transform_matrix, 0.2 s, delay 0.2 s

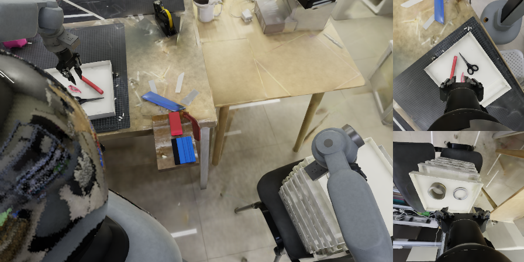R 586 -366 100, 48 -31 -82, 54 84 0, 101. L 436 612 59, 1 0 -100, -100 -6 -1, 32. Camera 9 -168 950, 45 26 -86, 51 -86 0
right matrix: -0.686 0.543 0.484 0.586 0.446 0.840 -0.310 -0.366 -0.575 0.003 -0.818 0.100; gripper: 0.101
left matrix: 0.062 -0.998 0.013 0.436 -0.998 -0.062 -0.001 0.612 0.001 -0.013 -1.000 0.059; gripper: 0.032

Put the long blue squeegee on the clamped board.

right matrix: -0.686 0.543 0.484 0.586 0.446 0.840 -0.311 -0.366 -0.576 0.003 -0.818 0.100; gripper: 0.102
left matrix: 0.050 -0.999 0.003 0.458 -0.999 -0.050 -0.007 0.547 0.007 -0.003 -1.000 0.069; gripper: 0.059
